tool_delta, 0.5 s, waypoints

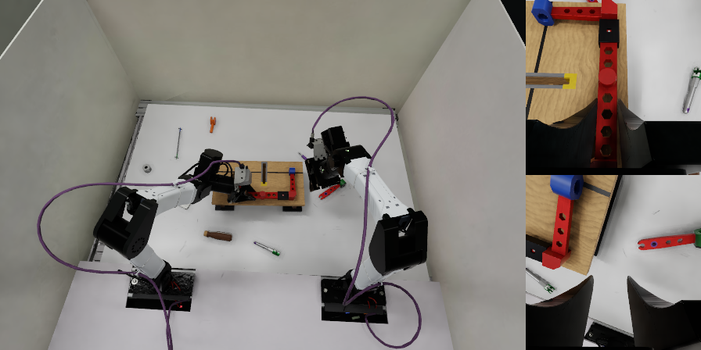R 181 857 416, -25 93 27, 93 16 32, 40. L -32 888 397, 93 37 -2, -1 -2 -100, 22. Camera 984, 0 88 47, 100 0 0

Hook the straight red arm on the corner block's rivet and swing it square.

R507559506447514558501 L496497502503498501496
